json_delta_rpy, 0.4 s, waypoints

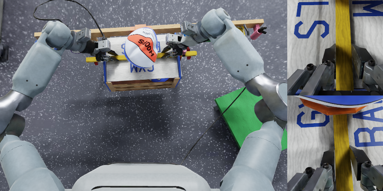R 570 -96 344, -4 58 -81, 100 6 0, 22. L 556 127 345, 4 -64 -77, -100 -6 0, 22. Camera 155 -8 1213, 24 1 -97, 0 -100 -1

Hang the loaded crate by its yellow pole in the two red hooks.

{"right": {"position": {"x": 13.9, "y": -0.8, "z": -1.6}, "rotation": {"roll": -0.2, "pitch": 0.1, "yaw": -0.2}, "grip": 0.00}, "left": {"position": {"x": 13.9, "y": 0.2, "z": -1.3}, "rotation": {"roll": 0.1, "pitch": 0.0, "yaw": 0.0}, "grip": 0.00}}
